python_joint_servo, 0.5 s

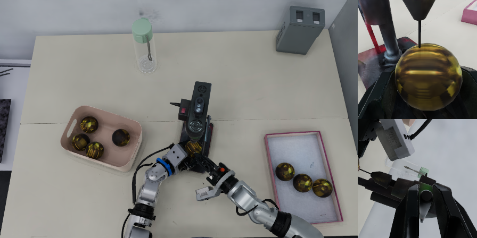R joints -38 -51 48 -32 -56 15 18, 319 3 182, 70 70 -13, -16 34 93, 16. L joints -31 13 -9 19 -6 14 -35, 384 8 43, 62 -74 -25, -77 -64 1, 57. Camera 55 58 1079, 39 0 -92, 3 -100 1
right.servo_j([-0.668, -0.895, 0.837, -0.559, -0.976, 0.260, 0.313])
right.gripper.move(0.016)
left.servo_j([-0.542, 0.227, -0.159, 0.337, -0.105, 0.248, -0.615])
left.gripper.move(0.057)

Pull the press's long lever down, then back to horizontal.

right.servo_j([-0.747, -0.902, 0.705, -0.674, -0.727, 0.326, 0.521])
right.gripper.move(0.015)
left.gripper.move(0.049)
